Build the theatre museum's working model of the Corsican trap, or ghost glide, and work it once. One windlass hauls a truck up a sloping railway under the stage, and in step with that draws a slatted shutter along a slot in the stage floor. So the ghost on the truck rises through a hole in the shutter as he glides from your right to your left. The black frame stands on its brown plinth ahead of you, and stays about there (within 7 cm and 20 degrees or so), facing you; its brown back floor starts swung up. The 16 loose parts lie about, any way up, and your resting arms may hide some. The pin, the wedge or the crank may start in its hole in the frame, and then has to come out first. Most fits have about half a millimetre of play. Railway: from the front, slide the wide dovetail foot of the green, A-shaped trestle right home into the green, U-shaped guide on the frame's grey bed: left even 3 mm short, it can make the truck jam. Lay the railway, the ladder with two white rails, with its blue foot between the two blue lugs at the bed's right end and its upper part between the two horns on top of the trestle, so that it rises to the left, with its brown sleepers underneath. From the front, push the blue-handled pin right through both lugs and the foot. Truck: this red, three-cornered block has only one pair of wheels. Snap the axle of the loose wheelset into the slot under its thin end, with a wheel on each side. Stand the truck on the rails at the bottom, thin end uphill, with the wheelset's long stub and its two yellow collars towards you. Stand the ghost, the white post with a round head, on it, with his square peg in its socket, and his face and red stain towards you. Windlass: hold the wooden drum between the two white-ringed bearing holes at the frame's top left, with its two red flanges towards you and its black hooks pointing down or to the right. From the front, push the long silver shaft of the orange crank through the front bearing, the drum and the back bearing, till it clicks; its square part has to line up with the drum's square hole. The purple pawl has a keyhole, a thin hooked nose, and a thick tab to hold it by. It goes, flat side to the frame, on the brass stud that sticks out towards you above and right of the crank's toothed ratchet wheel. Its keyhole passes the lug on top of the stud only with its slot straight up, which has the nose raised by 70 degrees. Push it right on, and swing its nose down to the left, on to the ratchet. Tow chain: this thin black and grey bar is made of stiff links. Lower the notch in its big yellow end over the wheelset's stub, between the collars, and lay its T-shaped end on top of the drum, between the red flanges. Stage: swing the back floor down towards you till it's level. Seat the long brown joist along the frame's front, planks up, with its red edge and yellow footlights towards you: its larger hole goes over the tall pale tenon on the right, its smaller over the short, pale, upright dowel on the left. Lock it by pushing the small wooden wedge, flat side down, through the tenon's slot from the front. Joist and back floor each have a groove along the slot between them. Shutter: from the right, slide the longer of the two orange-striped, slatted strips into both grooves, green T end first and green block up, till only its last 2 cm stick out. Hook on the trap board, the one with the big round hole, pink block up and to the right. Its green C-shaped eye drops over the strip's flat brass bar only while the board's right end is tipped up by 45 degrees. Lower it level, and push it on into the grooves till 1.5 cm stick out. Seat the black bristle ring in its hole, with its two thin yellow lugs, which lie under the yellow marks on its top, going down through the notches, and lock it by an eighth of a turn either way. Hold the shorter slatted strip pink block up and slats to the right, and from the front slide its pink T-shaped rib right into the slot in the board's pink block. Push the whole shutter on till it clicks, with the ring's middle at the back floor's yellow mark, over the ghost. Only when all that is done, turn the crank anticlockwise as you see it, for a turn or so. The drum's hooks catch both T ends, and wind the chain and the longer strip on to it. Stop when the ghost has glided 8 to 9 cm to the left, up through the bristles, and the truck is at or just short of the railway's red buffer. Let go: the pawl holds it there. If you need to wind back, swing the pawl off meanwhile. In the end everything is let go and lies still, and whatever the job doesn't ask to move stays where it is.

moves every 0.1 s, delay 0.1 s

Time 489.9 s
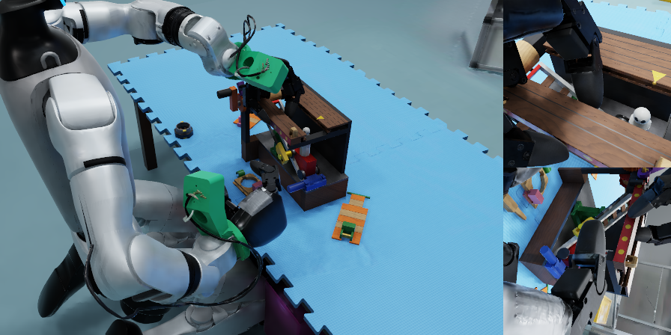C538 R497626406467509594583456534052e469609344 L518620440517591463410499456033e461581461

hold
hold
hold
hold
